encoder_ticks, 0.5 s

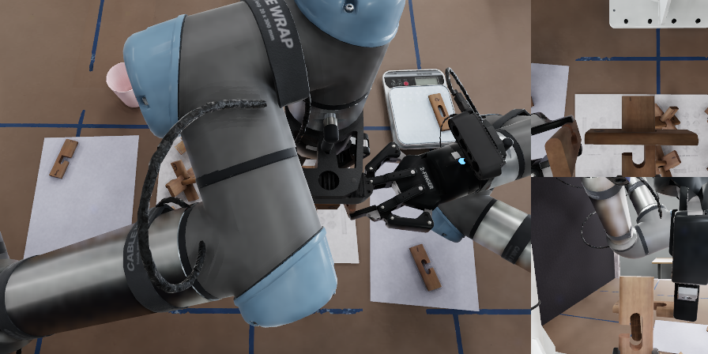R joints 41 -65 77 41 136 33, 338 -155 269, -28 94 -16, 96 28 -5, 28. L joints -29 -160 -94 -59 -112 111, 375 -85 299, -5 0 -100, 0 100 0, 28. Camera 182 -25 809, 34 -1 -94, 0 -100 1
2514,1304,2921,2512,3596,2419,28,1720,229,979,1374,779,3307,28

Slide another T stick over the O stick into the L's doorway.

2503,1308,2915,2503,3586,2382,0,1720,229,979,1374,779,3307,0
